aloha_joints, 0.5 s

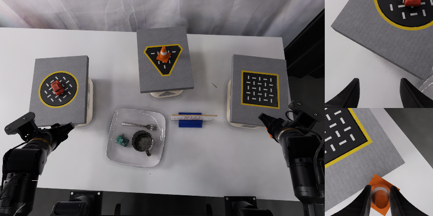R joints -6 72 -61 -21 62 45, 283 -362 226, 39 -32 -86, -62 -79 1, 23. L joints 0 60 -53 15 63 -38, 237 357 230, 40 28 -87, 59 -81 1, 48. Camera 148 3 859, 29 2 -96, 4 -100 -1
[-0.006, 1.040, -0.921, 0.262, 1.094, -0.660, 0.48, -0.110, 1.253, -1.062, -0.358, 1.088, 0.781, 0.23]

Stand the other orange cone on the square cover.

[-0.012, 1.034, -0.921, 0.275, 1.113, -0.668, 0.48, -0.144, 1.483, -1.337, -0.249, 1.081, 0.555, 0.00]
